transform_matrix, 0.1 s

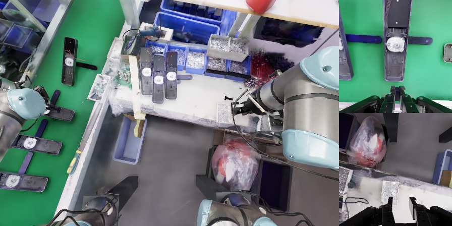R 410 -266 235, 2 1 -100, -2 100 1, 33. L 462 504 139, -1 -4 -100, 98 -22 0, 10. Camera 283 8 746, 24 -3 -97, -2 -100 2
right matrix: -1.000 -0.018 0.015 0.410 -0.018 1.000 0.008 -0.266 -0.015 0.008 -1.000 0.235; gripper: 0.033
left matrix: 0.218 0.976 -0.008 0.462 0.975 -0.218 -0.042 0.504 -0.043 0.001 -0.999 0.139; gripper: 0.010

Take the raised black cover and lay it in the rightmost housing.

right matrix: -0.911 0.403 0.083 0.401 0.407 0.912 0.040 -0.353 -0.060 0.070 -0.996 0.232
left matrix: 0.235 0.972 -0.010 0.465 0.972 -0.235 -0.016 0.543 -0.018 -0.006 -1.000 0.091; gripper: 0.000
